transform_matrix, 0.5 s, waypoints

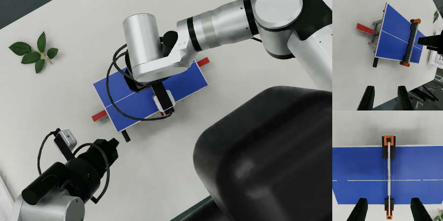R 382 -21 158, 1 0 -100, 10 99 0, 60. L 280 158 191, 24 -59 -77, 15 -76 63, 33. Camera 156 80 1167, 13 -9 -99, -56 -83 0
right matrix: -0.995 0.104 0.005 0.382 0.104 0.995 0.000 -0.021 -0.005 0.000 -1.000 0.158; gripper: 0.060
left matrix: 0.961 0.148 0.236 0.280 0.262 -0.763 -0.590 0.158 0.092 0.629 -0.772 0.191; gripper: 0.033

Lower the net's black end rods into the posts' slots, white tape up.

done
